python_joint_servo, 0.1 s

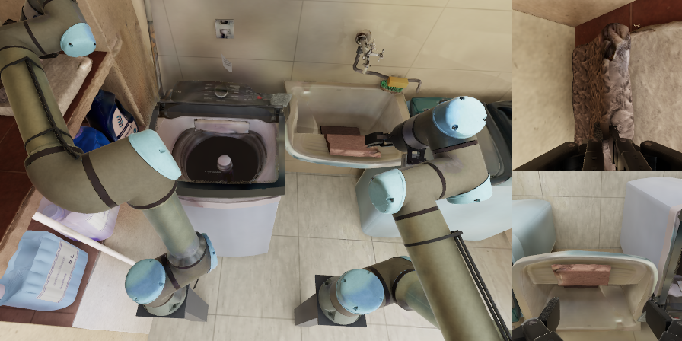R joints -71 -53 -113 -78 81 18, 367 -363 415, 46 1 -89, 1 100 1, 88. L joints -57 -103 -65 -72 125 226, 553 692 527, 3 70 -71, -3 -71 -70, 10. Camera -138 5 1059, 53 0 -85, 4 -100 2
right.servo_j([-1.239, -0.920, -1.976, -1.358, 1.419, 0.317])
right.gripper.move(0.088)
left.servo_j([-0.992, -1.797, -1.141, -1.253, 2.188, 3.942])
left.gripper.move(0.010)

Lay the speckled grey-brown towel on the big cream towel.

left.servo_j([-0.996, -1.784, -1.143, -1.304, 2.168, 3.911])
left.gripper.move(0.000)
